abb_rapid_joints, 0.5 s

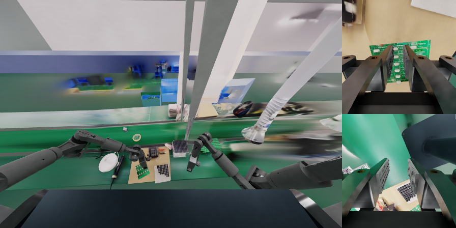R joints -82 106 67 -104 4 106 153, 312 -145 190, 0 0 -100, -92 39 0, 29. L joints 37 85 12 -70 -59 46 -21, 369 217 37, -1 -1 -100, -92 -38 2, 15. Torso joints 334. Base. Camera 57 0 956, 73 -1 -68, 0 -100 1
T_ROB_R: MoveAbsJ [-81.9,105.7,66.7,-104.0,4.0,105.9,152.8], vmax, fine, tool0;
T_ROB_R: g_MoveTo 29.0;
T_ROB_L: MoveAbsJ [36.6,84.7,12.0,-70.1,-59.4,46.3,-21.1], vmax, fine, tool0;
T_ROB_L: g_MoveTo 15.1;
Set_torso [334.0];
Set_base [0.0,0.0,0.0];

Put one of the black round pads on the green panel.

T_ROB_R: g_MoveTo 30.4;
T_ROB_L: MoveAbsJ [32.8,92.7,15.8,-62.1,-67.2,45.2,5.1], vmax, fine, tool0;
T_ROB_L: g_MoveTo 17.4;
